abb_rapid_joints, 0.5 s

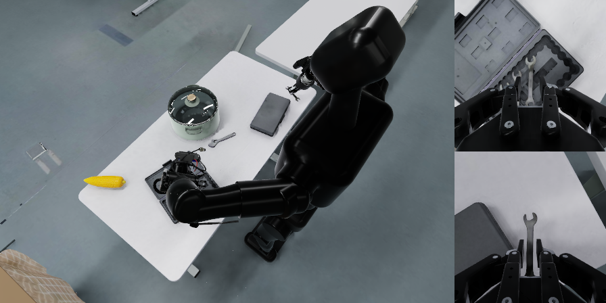R joints 79 -62 -41 93 -41 0 -20, 339 -441 66, 38 -14 -91, -34 -94 1, 20. L joints -84 47 32 -85 105 -23 -22, 355 279 87, 16 -23 -96, -84 -54 -1, 32. Camera -53 507 1113, 34 -37 -86, -75 -66 -1
T_ROB_R: MoveAbsJ [78.9,-61.9,-41.5,93.2,-41.0,0.4,-20.2], vmax, fine, tool0;
T_ROB_R: g_MoveTo 20.2;
T_ROB_L: MoveAbsJ [-84.3,47.1,32.1,-85.5,104.8,-23.2,-21.5], vmax, fine, tool0;
T_ROB_L: g_MoveTo 32.4;

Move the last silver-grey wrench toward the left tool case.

T_ROB_R: MoveAbsJ [80.8,-60.0,-42.8,103.3,-50.5,-2.9,-22.2], vmax, fine, tool0;
T_ROB_R: g_MoveTo 0.0;
T_ROB_L: g_MoveTo 33.0;
